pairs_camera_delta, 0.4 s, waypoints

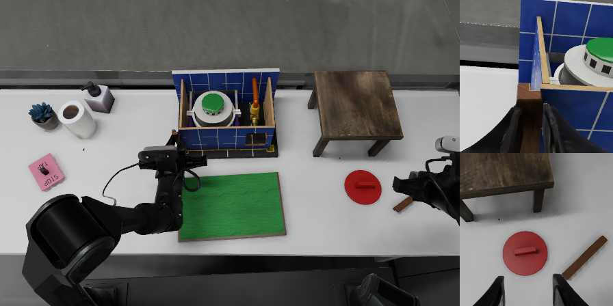R 360 47 601, 9 -21 97, 99 14 -6, 29. L -135 -33 810, -1 -76 65, 100 -5 -5, 15. Camera 849, 0 -42 -91

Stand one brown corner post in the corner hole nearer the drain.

R: position x=+0 y=+0 z=+0 rotation rx=+0.0 ry=+0.0 rz=-0.1 grip=+1 | L: position x=+1 y=+0 z=+4 rotation rx=-1.6 ry=-1.6 rz=+0.8 grip=-15
